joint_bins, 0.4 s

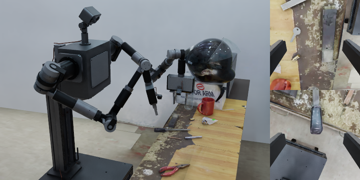R joints 146 -110 -109 -89 5 132 10, 520 -38 131, 24 10 -97, 37 -93 -1, 61. L joints -151 -105 137 -71 -39 120 29, 630 75 151, 0 0 -100, -100 -1 0, 61. Torso joints 492. Base. Camera 997 -1622 857, -33 88 -34, 93 36 0

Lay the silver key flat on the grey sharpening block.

128 128 128 128 128 128 128 187 128 128 128 128 128 128 128 186 128 138 128 128
